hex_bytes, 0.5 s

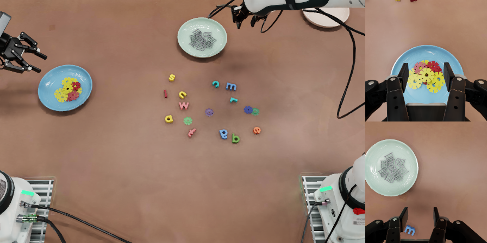R 225 898 788, -6 99 9, 98 4 17, 48. L -472 920 636, 77 62 -16, -20 0 -98, 53. Camera 1083, 0 91 42, 100 0 0

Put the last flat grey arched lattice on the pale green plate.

7FF7FF80180080080073B80080080080080080065F
